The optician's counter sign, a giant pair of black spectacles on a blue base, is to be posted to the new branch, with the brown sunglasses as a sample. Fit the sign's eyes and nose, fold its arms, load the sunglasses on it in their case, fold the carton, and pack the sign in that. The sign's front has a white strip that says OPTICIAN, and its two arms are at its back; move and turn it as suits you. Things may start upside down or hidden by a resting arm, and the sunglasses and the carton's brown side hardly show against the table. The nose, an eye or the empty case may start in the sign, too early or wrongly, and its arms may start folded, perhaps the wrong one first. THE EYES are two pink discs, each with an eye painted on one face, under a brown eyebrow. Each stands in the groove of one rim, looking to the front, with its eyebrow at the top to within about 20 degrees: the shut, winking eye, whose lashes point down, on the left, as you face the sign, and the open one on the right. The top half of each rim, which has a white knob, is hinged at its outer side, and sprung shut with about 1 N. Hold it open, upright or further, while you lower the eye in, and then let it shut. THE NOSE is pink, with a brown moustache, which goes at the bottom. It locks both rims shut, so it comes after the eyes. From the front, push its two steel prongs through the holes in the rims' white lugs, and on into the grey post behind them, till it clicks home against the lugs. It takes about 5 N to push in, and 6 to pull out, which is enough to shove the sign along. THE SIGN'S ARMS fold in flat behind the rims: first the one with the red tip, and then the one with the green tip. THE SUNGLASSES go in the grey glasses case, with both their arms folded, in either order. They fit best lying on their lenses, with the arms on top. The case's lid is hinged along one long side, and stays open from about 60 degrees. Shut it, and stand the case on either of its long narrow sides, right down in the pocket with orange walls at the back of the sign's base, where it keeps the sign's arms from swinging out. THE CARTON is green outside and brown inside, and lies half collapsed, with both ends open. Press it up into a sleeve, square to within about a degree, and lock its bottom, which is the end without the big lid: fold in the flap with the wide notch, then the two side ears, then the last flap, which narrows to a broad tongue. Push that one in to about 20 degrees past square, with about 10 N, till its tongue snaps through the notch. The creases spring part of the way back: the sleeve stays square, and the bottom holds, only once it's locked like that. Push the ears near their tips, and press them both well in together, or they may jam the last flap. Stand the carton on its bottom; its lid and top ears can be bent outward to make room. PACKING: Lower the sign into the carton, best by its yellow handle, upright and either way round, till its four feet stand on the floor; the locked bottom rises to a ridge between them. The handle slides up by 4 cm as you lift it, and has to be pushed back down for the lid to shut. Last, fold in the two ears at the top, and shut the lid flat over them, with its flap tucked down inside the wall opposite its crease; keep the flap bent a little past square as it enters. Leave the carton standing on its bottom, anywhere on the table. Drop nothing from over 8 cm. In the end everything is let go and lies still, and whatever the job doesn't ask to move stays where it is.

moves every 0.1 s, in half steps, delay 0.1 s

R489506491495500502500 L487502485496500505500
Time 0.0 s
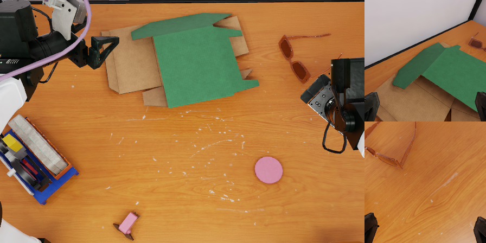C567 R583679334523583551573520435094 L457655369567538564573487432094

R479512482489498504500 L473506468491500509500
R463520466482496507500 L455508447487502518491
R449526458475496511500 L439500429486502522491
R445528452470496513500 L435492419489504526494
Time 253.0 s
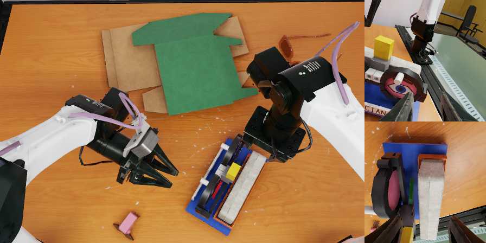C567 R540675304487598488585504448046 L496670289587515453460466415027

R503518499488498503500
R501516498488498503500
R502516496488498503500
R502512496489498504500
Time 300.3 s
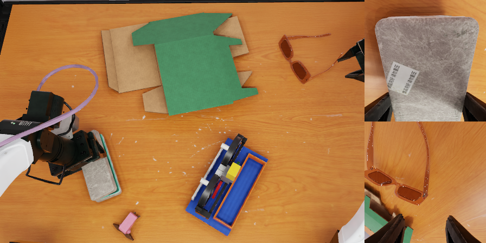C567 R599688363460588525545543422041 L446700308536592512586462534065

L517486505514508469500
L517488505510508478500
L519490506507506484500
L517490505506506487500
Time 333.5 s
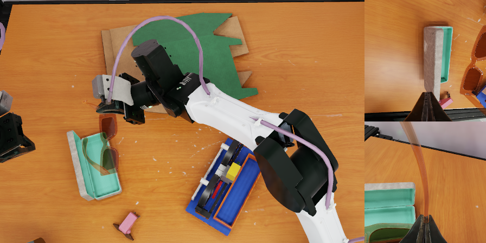C567 R451677329410543491485489598003 L424668305534592518587462531000

R473486473502472510500
R477486477502476510500
R483488479500482509500
R484490482501484507500
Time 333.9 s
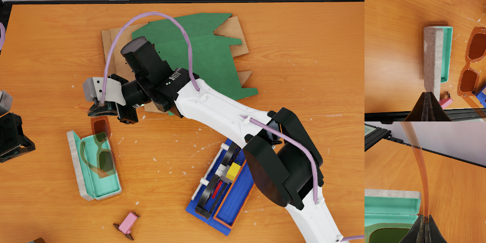C567 R447677327411541481475488596003 L424668305534592518587462531000

R483490484503484508500
R485488485502486510500
R490490487502488510500
R494490489501490507500
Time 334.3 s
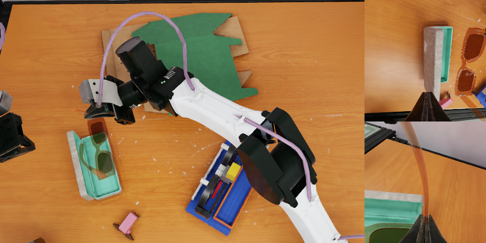C567 R445678326412541478471488595003 L424668305534592518587462530000

R495488491501492507500
R495486491501492507500
R497484492503494508500
R495484491502494510500
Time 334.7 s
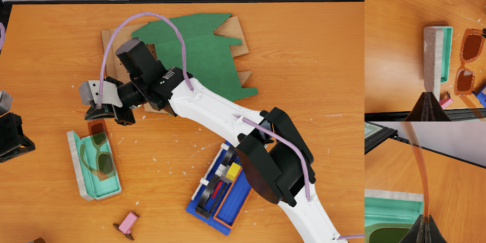C567 R445679326412541476470489595003 L424668305534592518587462530000

R494482493502494510500
R495482491502494510500
R495482491502494510500
R496482494502494510500
R494482493502494510500
R495484491502494510500
R496482494502494510500
R496482494502494510500
R494482493502494510500
R493490490503494508500
R491498490503494508500
R484516486503492508500
R480530485502492510500
R482528486502492510500
R484528486502494510500
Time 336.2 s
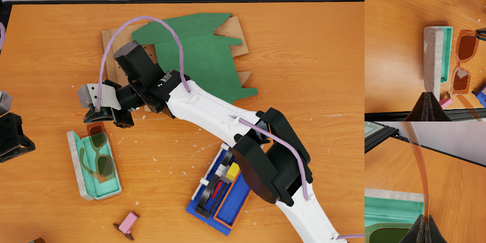C567 R444682325412541475468489594003 L424668305534592518587462530000

R488522488502494510500
R490520489502494510500
R490524489501494507500
R492524488501496507500
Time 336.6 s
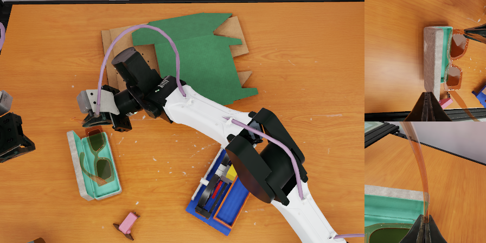C567 R443685324412540475467488594003 L424668305534592518587462530000

R492520488501496507500
R494518489501496507500
R492510492501496507500
R494514493499496506500
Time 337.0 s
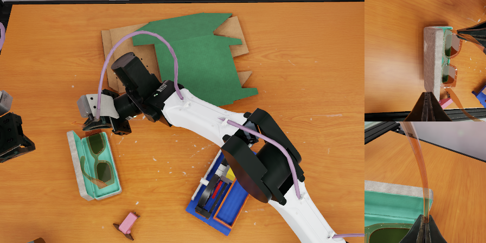C567 R442689323412540474467487593003 L424668305534592518587462530000

R494514493499498506500
R495510491499498506500
R497504492501498507500
R497500492499498506500
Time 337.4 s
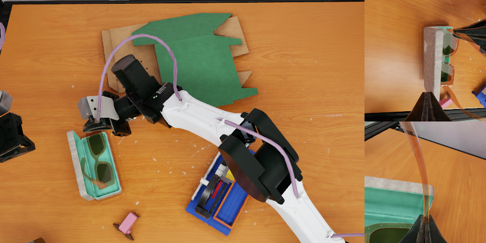C567 R441691323412540474467487593003 L424668305534592518587462530000

R499500493499498506500
R498498495
R499500493
R499500493
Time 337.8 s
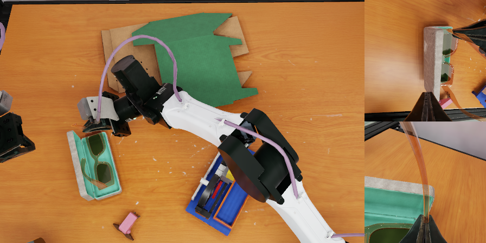C567 R441691323412540474467487593003 L424668305534592518587462530000

R499500493
R499500493
R499500493
R499500493
R499500493
R499500493
R499500493
R499500493
R499496493
R500494496
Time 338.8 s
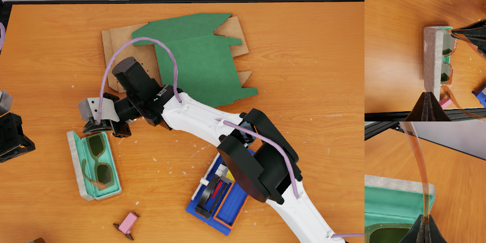C567 R441692323412539474467487593003 L424668305534592518587462530000

R499494497
R501494498
R501496498
R501496498
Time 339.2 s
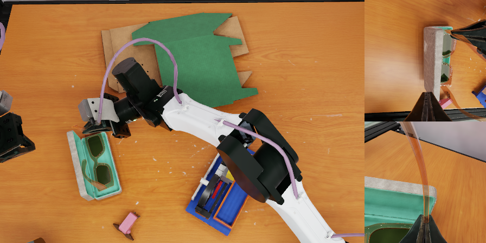C567 R441692323411538474466486593003 L424668305534592518587462530000

hold
R501496498
R501498498
hold
R500502496
R500504496
R500508496
R500508496
R499514497
R500520500
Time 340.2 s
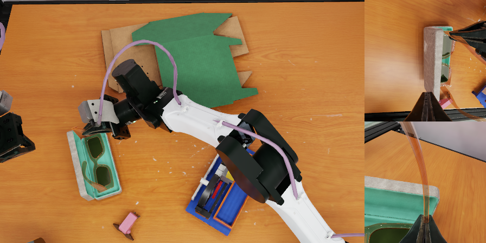C567 R441692322411538473466486593003 L424668305534592518587462530000

R500518500
R499522502
R500522500
R500520500
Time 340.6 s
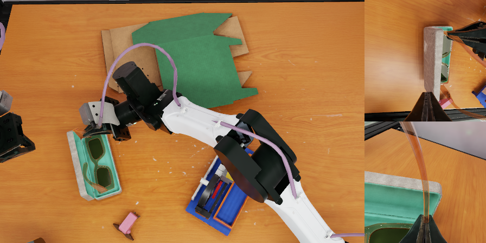C567 R440694322411537473466486593003 L424668305534592518587462530000

R500520500
R500518500
R500514500
R500510500
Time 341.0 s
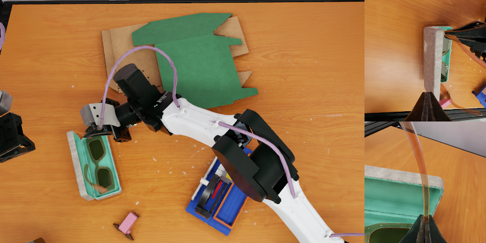C567 R440696322411537473466486593003 L424668305534592518587462530000

R502508501
R502506501
R502506501
R502506501
R502508501
R502506501
R502506501
R502504501
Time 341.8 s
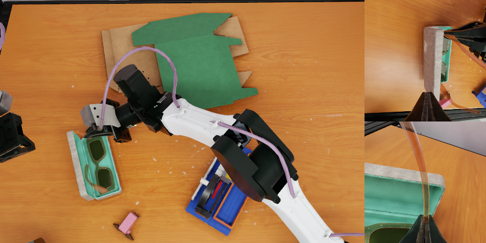C567 R440697322411537473466486593003 L424668305534592518587462530000

R502504501
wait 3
R500504500
R500506500
R500506500
R499506502
R499502502500500500522
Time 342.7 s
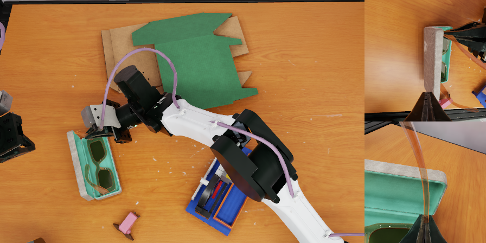C567 R441698322411538473466487593003 L424668305534592518587462530000

R499500502500500500522
R499498502502500501516
hold
hold
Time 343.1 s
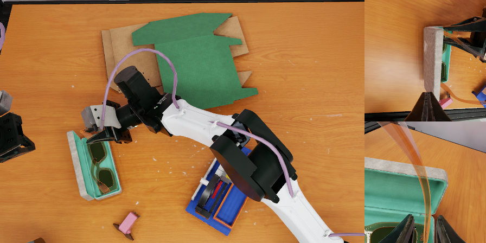C567 R441699322411538473466487593024 L424668305534592518587462530000

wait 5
R511492505
R523486508
R547472517
R565452522
R575430529497506501505
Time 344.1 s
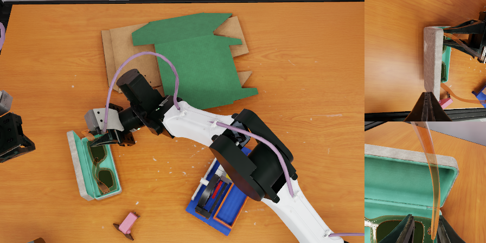C567 R443702321413539472465490593024 L424668305534592518587462530000

R572410530495510502505
R561410516486518498506
R550424505476522496500
R547442499465528491505
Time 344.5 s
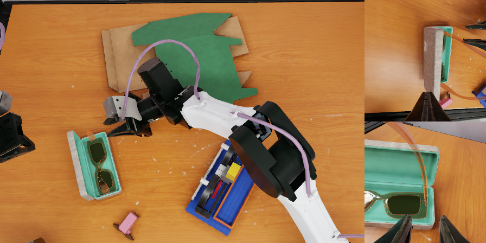C567 R454696325411540476471494596029 L424668305534592518587462530000

R542448503461534489500
R542448510461538489500
R542442519462542487500
R542440523464544488505
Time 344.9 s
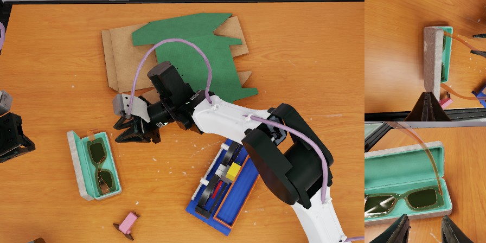C567 R460694322412542478483516597033 L424668305534592518587462530000

R542440523464544488505
R546446520462544487505 L514508517498500505500
R547450518462544487500 L527516532494500513500
R544456519464542486500 L542526554491500520500
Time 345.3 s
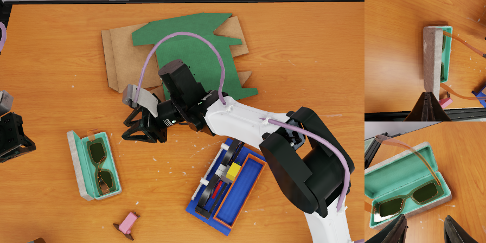C567 R466690323412544485502534594038 L425668306534593517588463530000

R541460516468538488500 L542534569490498528500
R537464514470534489500 L537536580491492531500
R532472512478526490500 L520526564495488526500
R533472510478526490505 L517526565496488529500
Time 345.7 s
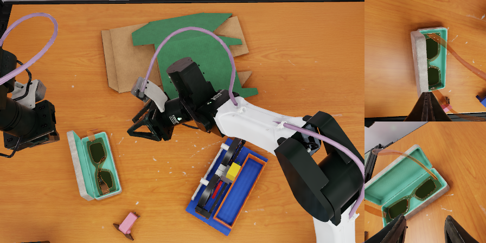C567 R470687324412547491517548586039 L434673313525596507593474527000

R535472509478528490505 L522524564495488531500
R538468508476530489500 L532530575492492534500
R533466510482524492500 L527528558495492526500
R536464512478528490500 L519526550495490526500
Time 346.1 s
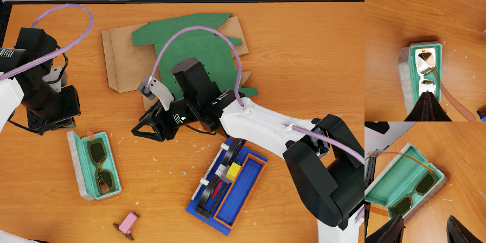C567 R473686323414550494527556578043 L441677323514599502595486528000

R543468510471534487500 L516520544496490524500
R551466507463540484505 L509510539499492522500
R556464507462542483505 L503510519497496516500
R558464506460542482505 L489506500497496512500
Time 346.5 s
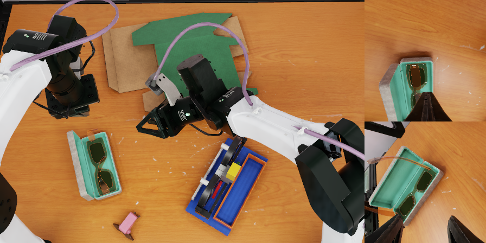C567 R477683324416554497539564566046 L445680330506600501595494530000

R559470504458544481500 L486498498500496509500
R562474503456544481500 L487498499500496509500
R560472503456544481500 L487498499500496509500
R559468504456544481505 L487498499501496507500
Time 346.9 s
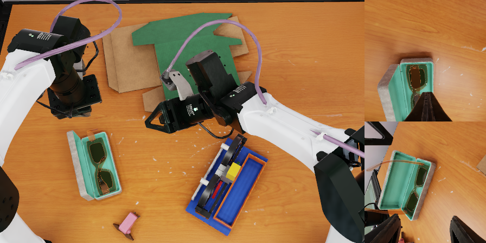C567 R484681324420560500554572545049 L445681330505600500595495530000

R558464506458544481505 L487498499501496507500
R556456507460544482506 L487498499499498506500
R551452507463542484500 L490498498499498506500
R543452506473534488500 L490498498499498506500
